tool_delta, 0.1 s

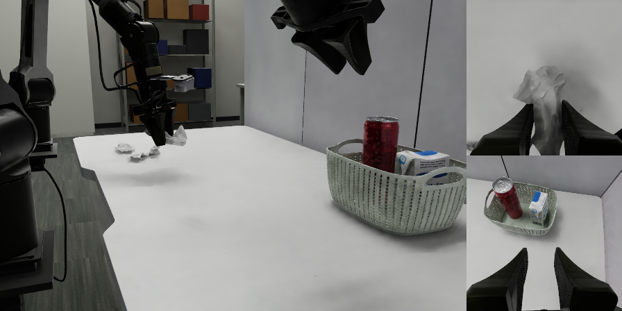R 136 6 510, 57 72 38, 55 1 -84, 29. L -149 177 898, 19 98 -7, -34 0 -94, 29. Camera 255, 0 23 97, 100 0 0

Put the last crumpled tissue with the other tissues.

R500500500500500500501 L477464498501500493471
